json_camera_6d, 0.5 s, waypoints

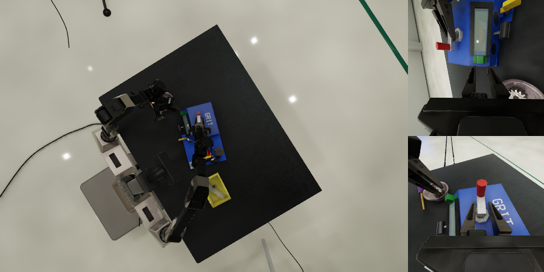R -27 -90 1332, -6 -90 43, 100 -7 0, 30. L -152 -142 1346, 68 38 62, -73 24 64, 29. Camera 1459, 0 -6 -100
{"right": {"position": [-0.027, -0.090, 1.332], "rotation": [-0.024, -0.431, -0.902, 0.998, -0.065, 0.005], "gripper": 0.030}, "left": {"position": [-0.152, -0.142, 1.346], "rotation": [-0.092, 0.892, -0.444, -0.726, 0.245, 0.642], "gripper": 0.029}}

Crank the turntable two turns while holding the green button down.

{"right": {"position": [-0.027, -0.061, 1.313], "rotation": [-0.020, -0.440, -0.898, 0.998, -0.065, 0.010], "gripper": 0.031}, "left": {"position": [-0.139, -0.143, 1.328], "rotation": [-0.002, 0.854, -0.521, -0.731, 0.354, 0.584], "gripper": 0.038}}
